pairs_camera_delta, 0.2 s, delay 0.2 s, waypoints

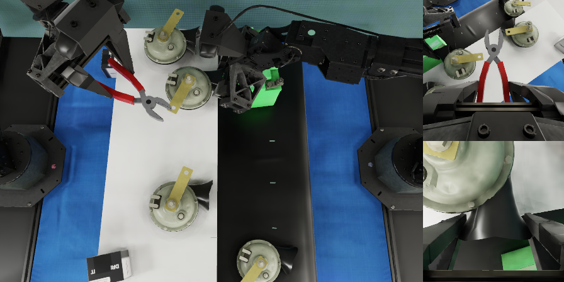R 13 -119 650, -54 14 83, 18 -94 28, 49. L -146 -94 510, 41 53 74, -56 79 -25, 47. Camera 811, 0 -28 -96

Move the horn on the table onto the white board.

R: position x=-22 y=+1 z=-17 rotation rx=+0.5 ry=-2.9 rz=-0.7 grip=-44 | L: position x=+0 y=+0 z=+0 rotation rx=-0.3 ry=-0.1 rz=-0.2 grip=-2
